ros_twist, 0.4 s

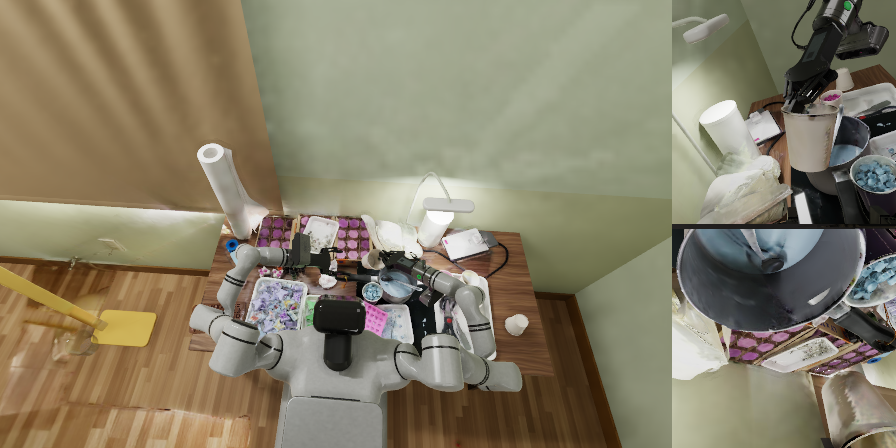R 380 -134 280, 57 70 -43, -71 69 17, 6. L 352 17 254, 24 -82 -52, -94 -5 -34, 65. Camera -171 5 1347, 53 2 -85, 6 -100 1

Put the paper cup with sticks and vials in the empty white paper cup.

right_twist: {linear: {x: 0.013, y: -0.274, z: -0.014}, angular: {x: -0.13, y: 0.32, z: -0.56}}
right_gripper: {position: 0.000}
left_twist: {linear: {x: -0.001, y: 0.000, z: 0.000}, angular: {x: 0.00, y: 0.00, z: 0.00}}
left_gripper: {position: 0.066}
